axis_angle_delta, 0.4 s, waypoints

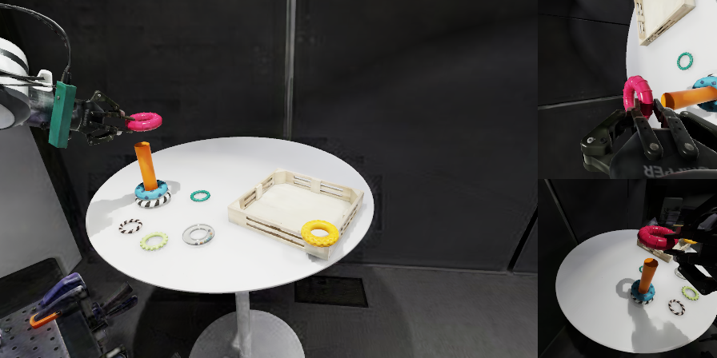R 455 340 258, 92 -8 -39, -39 3 -92, 28. Camera 189 -478 520, 61 63 -48, 72 -69 0

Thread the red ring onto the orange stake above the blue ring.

position: -1.2 1.0 0.0; rotation: -0.11 -0.28 0.95 1.6; gripper: 0.0
